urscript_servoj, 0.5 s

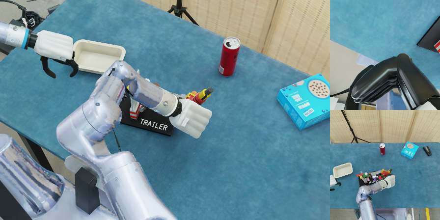R joints 151 -106 -51 -54 -7 -62 153, 443 -13 195, 81 39 -44, 22 -89 -39, 31, tips -24 93 115, -43 117 139, -31 76 72, -48 78 65, -63 79 55. L joints -28 -64 -18 -42 156 78 -56, 340 374 170, -33 -25 -91, 61 -79 0, 41, tips 11 91 119, 31 123 141, 28 79 84, 44 75 72, 59 76 62. Camera -125 -304 1135, 46 31 -83, 55 -83 0
servoj([2.6338, -1.8454, -0.8922, -0.9384, -0.1217, -1.0740, 2.6623]) # right
rq_move(179) # right
set_thumb([-0.024, 0.093, 0.115]) # right
set_index([-0.043, 0.117, 0.139]) # right
set_middle([-0.031, 0.076, 0.072]) # right
set_ring([-0.048, 0.078, 0.065]) # right
set_little([-0.063, 0.079, 0.055]) # right
servoj([-0.4959, -1.1106, -0.3220, -0.7376, 2.7226, 1.3568, -0.9859]) # left
rq_move(156) # left
set_thumb([0.011, 0.091, 0.119]) # left
set_index([0.031, 0.123, 0.141]) # left
set_middle([0.028, 0.079, 0.084]) # left
set_ring([0.044, 0.075, 0.072]) # left
set_little([0.059, 0.076, 0.062]) # left

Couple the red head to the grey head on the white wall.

servoj([2.5890, -1.8648, -0.9020, -0.8513, -0.1249, -1.1166, 2.6541]) # right
rq_move(255) # right
rq_move(139) # left
set_thumb([0.011, 0.092, 0.119]) # left
